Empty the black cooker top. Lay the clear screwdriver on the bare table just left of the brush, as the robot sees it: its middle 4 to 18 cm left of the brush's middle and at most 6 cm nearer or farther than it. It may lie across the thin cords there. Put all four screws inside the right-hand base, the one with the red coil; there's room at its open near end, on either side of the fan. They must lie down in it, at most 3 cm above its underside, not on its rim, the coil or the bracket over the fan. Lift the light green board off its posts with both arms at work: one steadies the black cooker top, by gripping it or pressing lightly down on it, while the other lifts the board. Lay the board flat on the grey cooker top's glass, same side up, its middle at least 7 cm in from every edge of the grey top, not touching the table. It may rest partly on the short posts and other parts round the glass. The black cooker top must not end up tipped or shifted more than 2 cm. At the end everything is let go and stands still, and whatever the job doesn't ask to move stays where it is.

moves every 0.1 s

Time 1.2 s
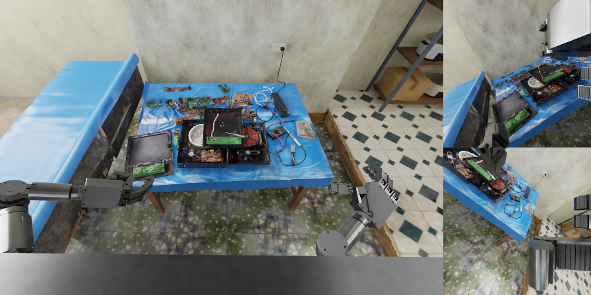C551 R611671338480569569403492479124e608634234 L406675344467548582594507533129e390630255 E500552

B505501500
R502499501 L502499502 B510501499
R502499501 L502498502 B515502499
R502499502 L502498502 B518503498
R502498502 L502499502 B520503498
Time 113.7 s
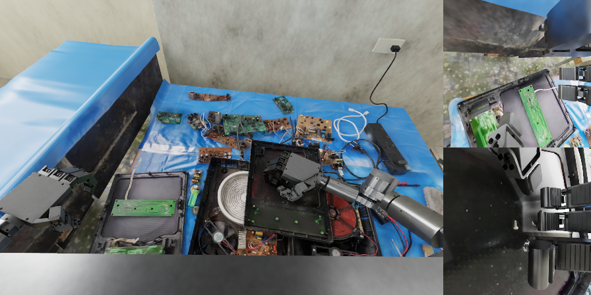C552 R548676343465593490551510414007e622618269 L398642310500600495483505598076e332565257 E500552

R498499501
R500498500
R501496501500502500500
R502494501500503500500
R504497503500510499500
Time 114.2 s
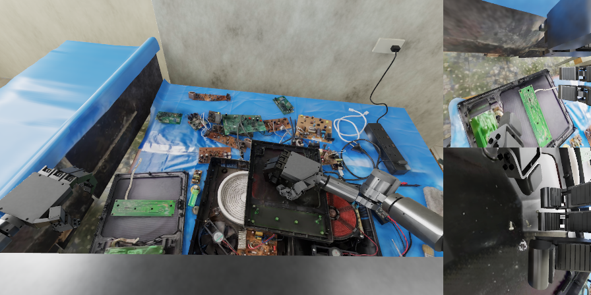C552 R548674344464593491549510413008e623619267 L398642310500600495483505598076e332565257 E500552

R506500505501517499500
R504502501500511500500
R504501501500510500500
R505500504500513499500
R504502502499512500500
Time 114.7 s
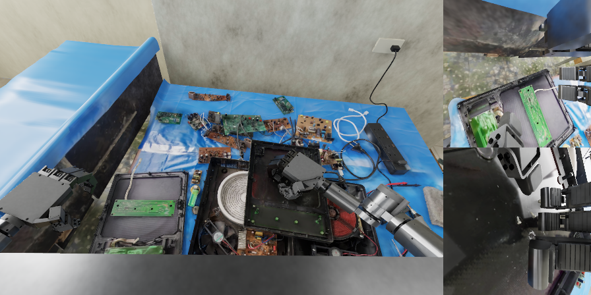C552 R551673346465594501525510404008e622625251 L398642310500600495483505598076e332565257 E500552

R504501502500510500500
R503500503501510499500
R503501503500510499500
R502501502500509500500
R502501501500508500500
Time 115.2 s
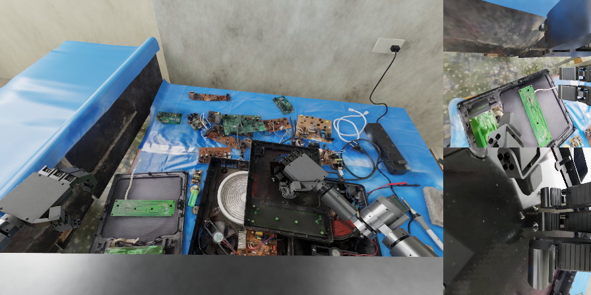C552 R552673347467594508508511401008e616628242 L398642310500600495483505598076e332565257 E500552

R502501501500507500500
R502501502500507500500
R502501502500506500500
R502501501500505500500
R502500501500505500500
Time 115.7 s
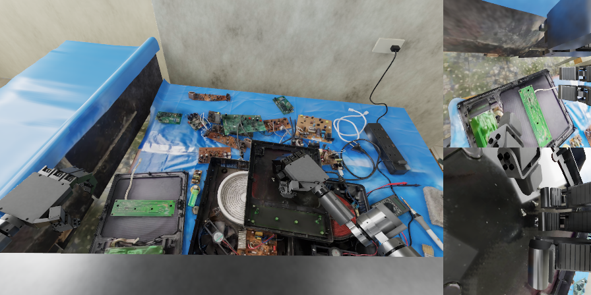C552 R554673348468594512497511401008e609630237 L398642310500600495483505598076e332565257 E500552

R501501501500504500500
R501501501500504500500
R501501501500504500500
R501501501500505500500
R501501502500505500500
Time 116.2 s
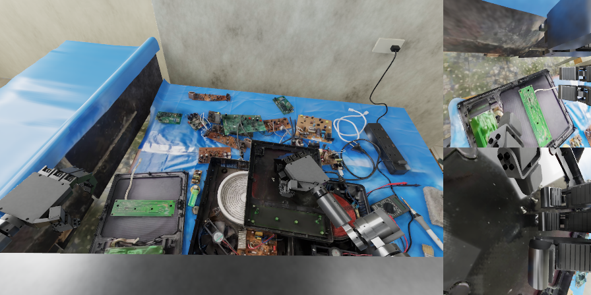C552 R554673349470594515489512401008e603630233 L398642310500600495483505598076e332565257 E500552

R501500502500505500500
R501500501500505500500
R501501501500505500500
R501501501500504500500
hold
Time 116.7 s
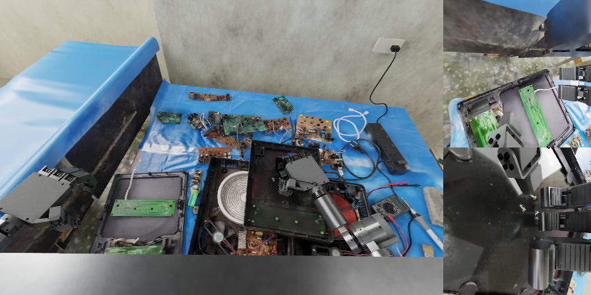C552 R555673350471594517481512403008e597630231 L398642310500600495483505598076e332565257 E500552

hold
hold
hold
R495501497500496500500
R489501495500491500500
R488501494500489500500
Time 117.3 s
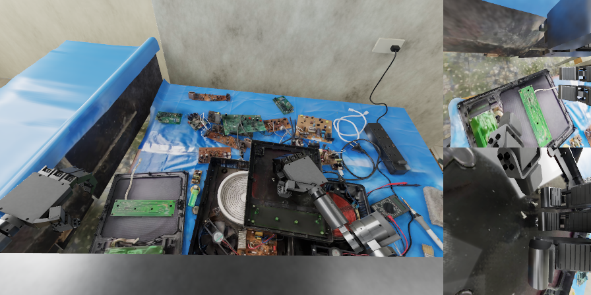C552 R553673348470594515486512402008e600630232 L398642310500600495483505598076e332565257 E500552

R489501495500490500500
R491501495500491500500
R491501496500492500500
R492501497500493500500
R493500497500494500500
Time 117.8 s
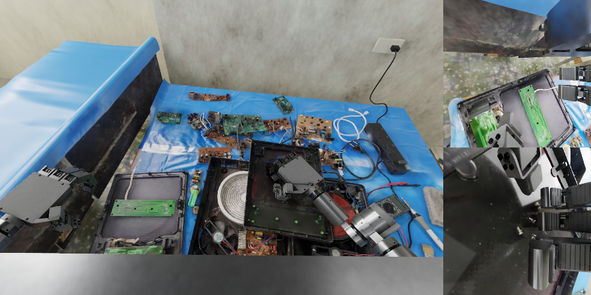C552 R547673346467594510503511401008e610630238 L398642310500600495483505598076e332565257 E500552

R494501496500494500500
R494501497500494500500
R494501498500495500500
R495500498500496500500
R496500498500496500500
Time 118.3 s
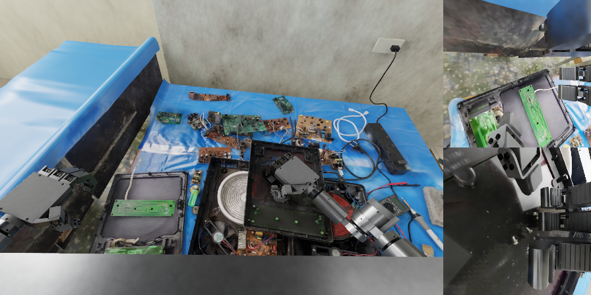C552 R544673344466594506512511401008e614629242 L398642310500600495483505598076e332565257 E500552

R497501498500497500500
R497501498500497500500
R496500498500497500500
R496500499500497500500
R497501499
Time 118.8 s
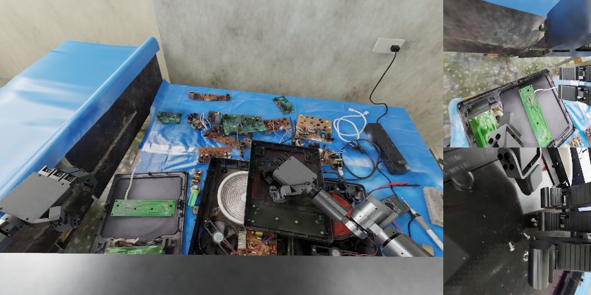C552 R542673343466594504518511402008e615628244 L398642310500600495483505598076e332565257 E500552

R498500499500498500500
R498500499500497500500
R498501499
R498501499500498500500
R497500499
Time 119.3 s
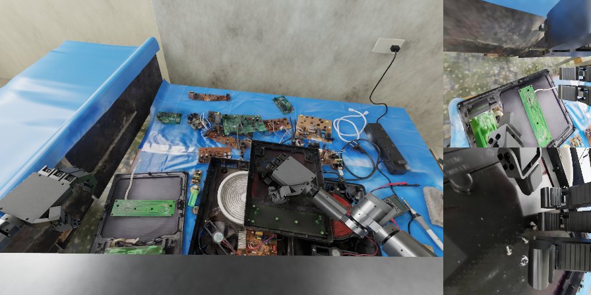C552 R541674343465594503521511403008e616628246 L398642310500600495483505598076e332565257 E500552

R498500499500498500500
R498501499
R498501499500498500500
R497500499
R498500500500498500500
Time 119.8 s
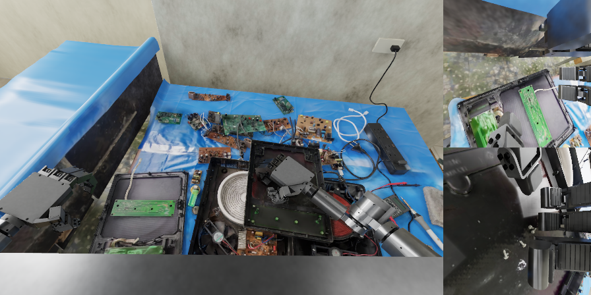C552 R540674342465594502525511404008e617627248 L398642310500600495483505598076e332565257 E500552

R498501499
hold
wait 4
R501500499
R503500497
R504500497
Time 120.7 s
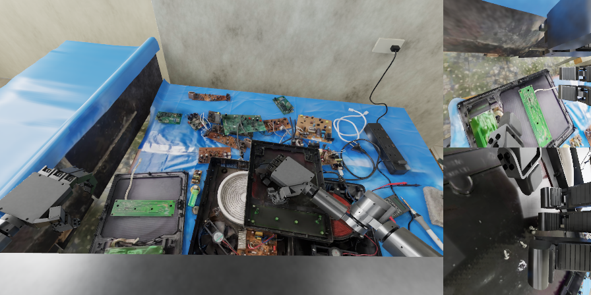C552 R540674341465594501526511404008e618627248 L398642310500600495483505598076e332565257 E500552

R504501497500499501500
R503501497
R503501498
R502500499
R502500499
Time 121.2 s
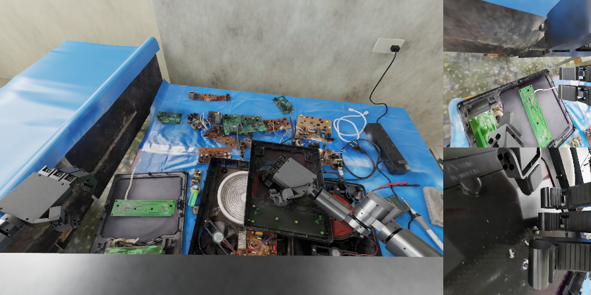C552 R541674340465593501527511404008e619627247 L398642310500600495483505598076e332565257 E500552

R502501498
R502501498
R501500499499500500500
R502500499
R502501498
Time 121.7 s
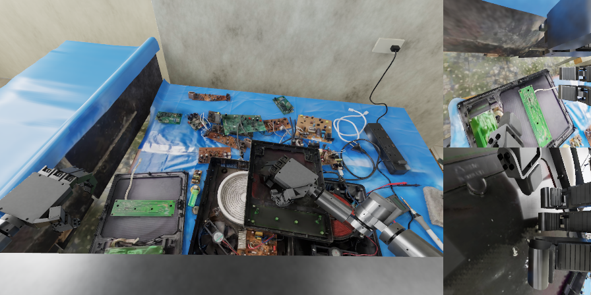C552 R542674340464593500527510404008e620627247 L398642310500600495483505598076e332565257 E500552

R502501498
R502501498
R502501499
R502500499
R502500499
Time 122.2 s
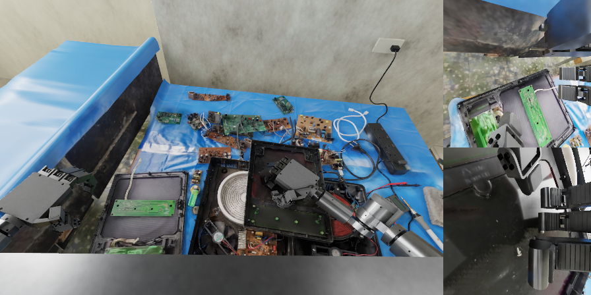C552 R543674339465594500527510404008e621627246 L398642310500600495483505598076e332565257 E500552

hold
hold
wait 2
R500502500
R500503499
R500502500
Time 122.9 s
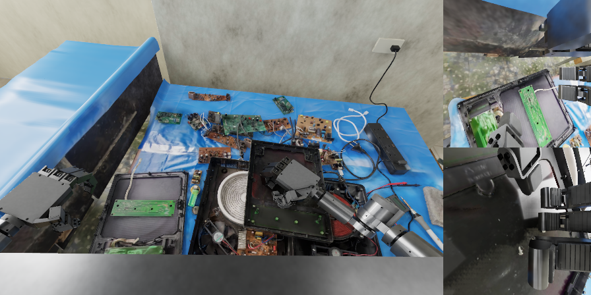C552 R544674338465594500527510404008e621627246 L398642310500600495483505598076e332565257 E500552

R500502500
R500503500
R500503500
R500503500
R500502500
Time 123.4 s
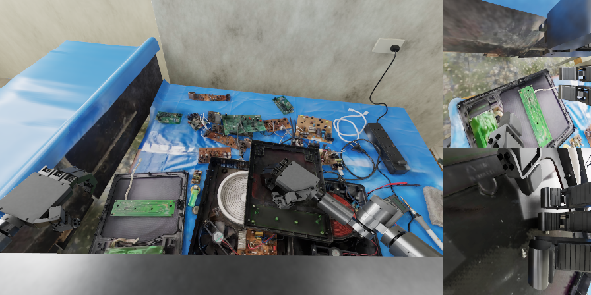C552 R544675338465594500527510404008e620627246 L398642310500600495483505598076e332565257 E500552

R500500500
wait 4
R500501499
R501502499
R502501496
R503500494
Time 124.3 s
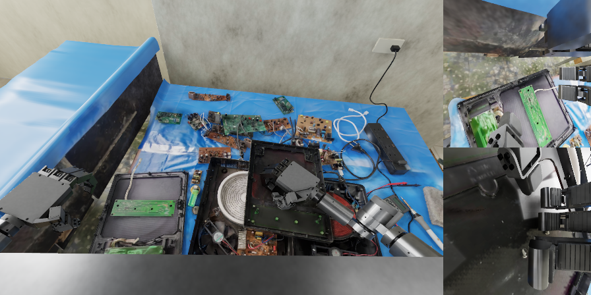C552 R544675338464593500527510404008e620627245 L398642310500600495483505598076e332565257 E500552

R503501493
R503501493
R503501492
R503501492
R503501493
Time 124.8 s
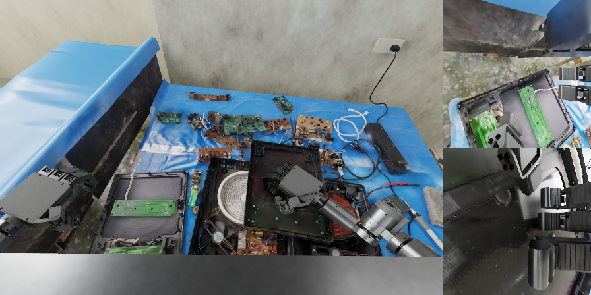C552 R545675334464593500527510404008e622627241 L398642310500600495483505598076e332565257 E500552

R503501493
R503501494
R503501494
R502500497
R500499499
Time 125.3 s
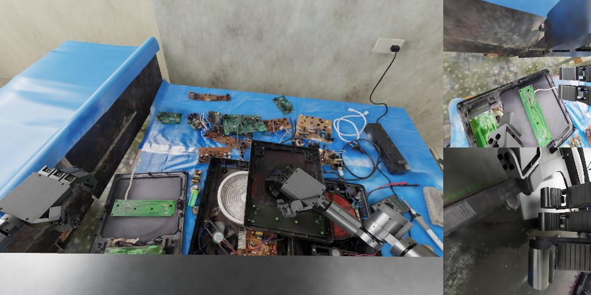C552 R547675331464593500527510404008e623627239 L398642310500600495483505598076e332565257 E500552

R500496500
R500494500
R499496502
R498499504
R497499504
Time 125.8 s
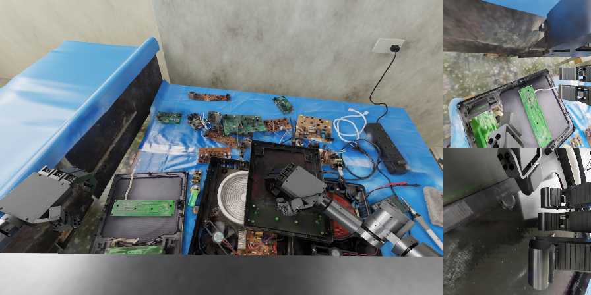C552 R547674332465594500527510404008e624626239 L398642310500600495483505598076e332565257 E500552

R497499504
R498500504
R499500503
R499500502
R499500502
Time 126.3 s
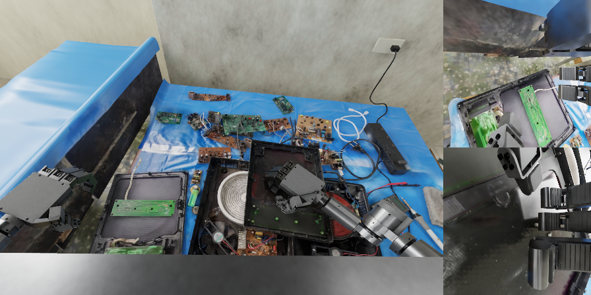C552 R546673334465594500527510404008e624626241 L398642310500600495483505598076e332565257 E500552

R498500502
R498500502
R499500502
R499500502501500499500
R499500502
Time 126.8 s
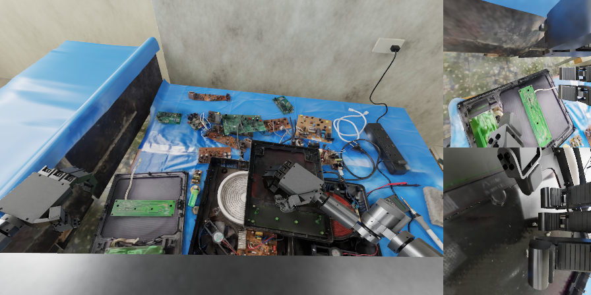C552 R545673335465594501527511404008e623627242 L398642310500600495483505598076e332565257 E500552

R499501502
R499501502
R498500502
R498500502
R499500502
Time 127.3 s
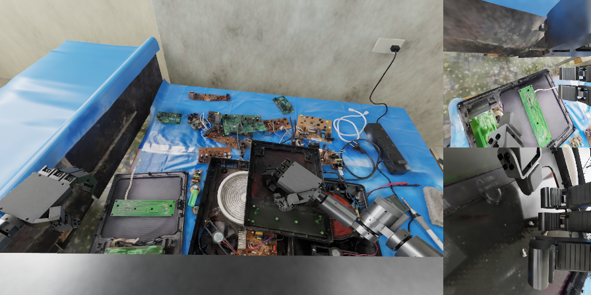C552 R544673336465594501527511404008e622627243 L398642310500600495483505598076e332565257 E500552

R499500502
hold
hold
hold
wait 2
R504490498496503497540
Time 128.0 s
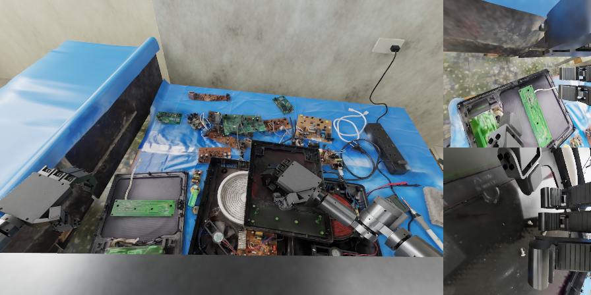C552 R544672336466594500526509404019e624626244 L398642310500600495483505598076e332565257 E500552

R509480496492506493540
R513478495490506491520
R514480494490506491500
R516483495490506491540
R515486494490506492540
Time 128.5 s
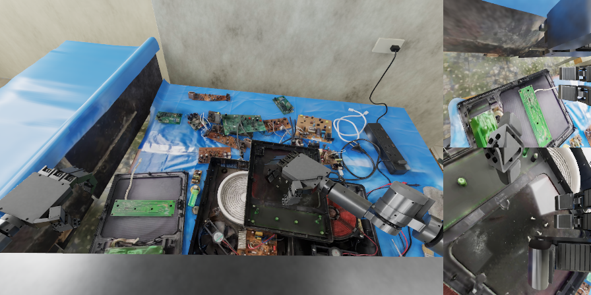C552 R550662333479597485515488402077e642616252 L398642310500600495483505598076e332565257 E500552

R515490495491505493540
R512493495493504494538
R511494496494504494525
R506496497496503497508e508485517
R506497498496502497500e508484517
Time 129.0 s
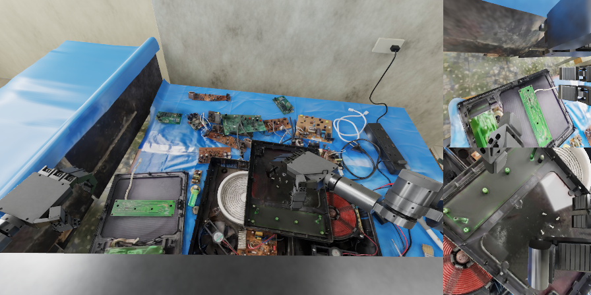C552 R555659331486596475507476403121e649607262 L398642310500600495483505598076e332565257 E500552

R509496498496502495500
R508495498496503497500
R507496497496503497500
R506497498497502497500e503489512
R505498498497502497500e503489512
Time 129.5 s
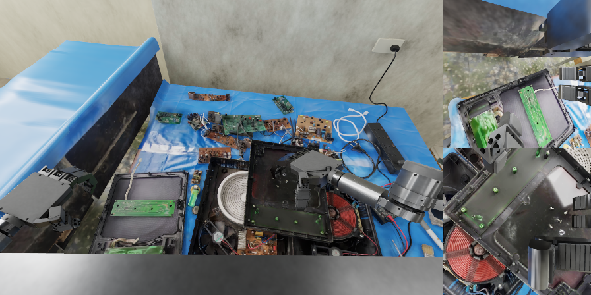C552 R559657330490595469501469405121e651602267 L398642310500600495483505598076e332565257 E500552

R507499499497502497500
R505500498496502497500
R505500498496502497500
R503500499
R501502500
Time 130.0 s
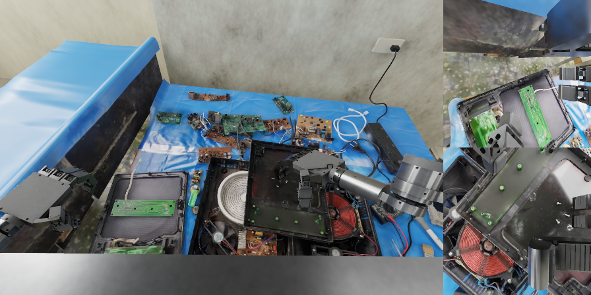C552 R561656329494593464496464407121e651599271 L398642310500600495483505598076e332565257 E500552

R501503500
R501504500
R500504500
R500503499
R500503500
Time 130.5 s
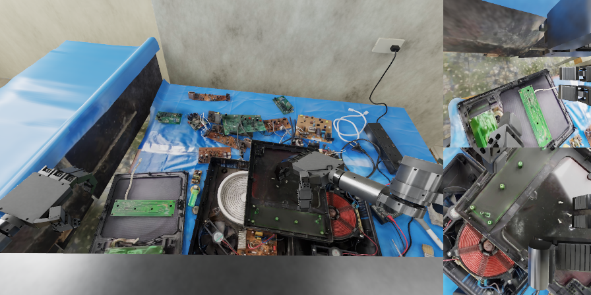C552 R562658329494593464496464407121e651599271 L398642310500600495483505598076e332565257 E500552

R500503500
R500502500
R500502500
R500503500
R500503500
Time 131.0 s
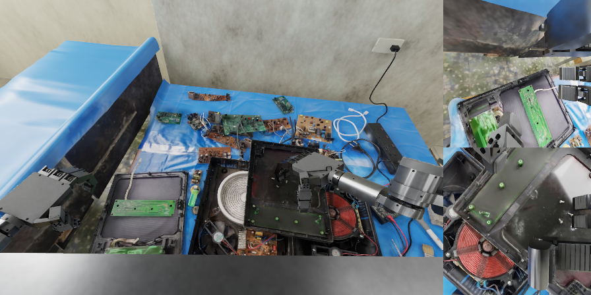C552 R562659329494593464496464407121e651600270 L398642310500600495483505598077e332565257 E500552

R500503500
R500503500
R500502500
R500502500
R499502500
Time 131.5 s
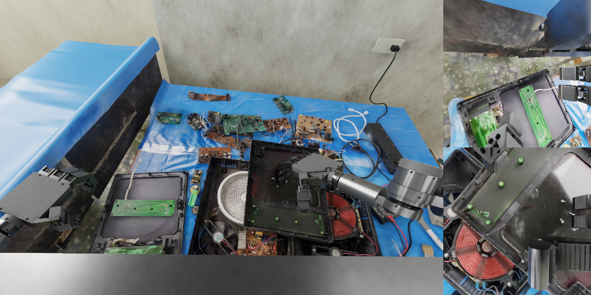C552 R562660329494593464496464407121e651600270 L398642310500600495483505598077e332565257 E500552

R499502500
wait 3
R500501500
R500502500
R500503500
R500503500
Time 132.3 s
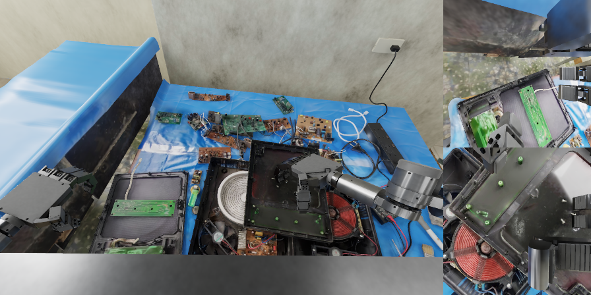C552 R562661329494593464496464407121e650601269 L398642310500600495483505598077e332565257 E500552

R500502500
R500502500
R500503500
R500503500
hold
